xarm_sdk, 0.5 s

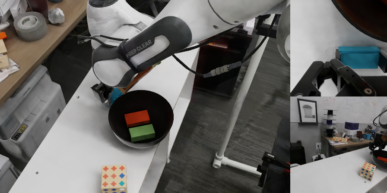R 671 -59 13, -1 -1 -100, 23 97 -1, 64. Camera 324 435 790, 28 -54 -79, -89 -45 0
arm.set_servo_cartesian([670.5, -58.8, 13.3, -179.6, -0.2, 166.5])
arm.set_gripper_position(604)

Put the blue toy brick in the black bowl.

arm.set_servo_cartesian([668.1, -57.7, 94.1, -179.9, -0.3, 166.5])
arm.set_gripper_position(227)
